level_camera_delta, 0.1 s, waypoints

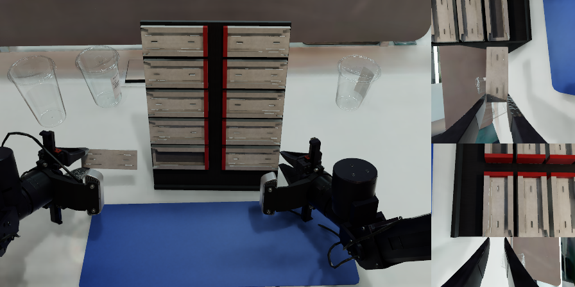R 127 633 488, -47 30 83, 0 -94 34, 23. L -244 607 470, 42 40 81, -9 91 -40, 38. Camera 708, 0 77 64, 100 1 0

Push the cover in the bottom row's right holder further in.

R499500500500500500500 L509501512505509503489
